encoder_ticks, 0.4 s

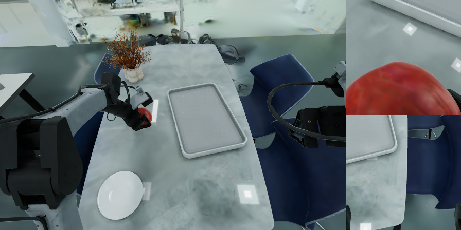R joints -12 76 98 -84 -6 -11, 274 -270 319, 48 1 -88, 1 -100 -1, 98. L joints 3 122 98 -45 28 49, 489 173 96, 32 -45 -83, -79 -61 3, 81. Camera 71 7 616, 64 7 -77, 4 -100 -5
1913,2916,3165,1094,1978,1924,98,2077,3440,3160,1533,2364,2607,81

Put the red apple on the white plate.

1913,2916,3165,1094,1978,1924,98,2118,3301,2967,1545,2389,2688,75
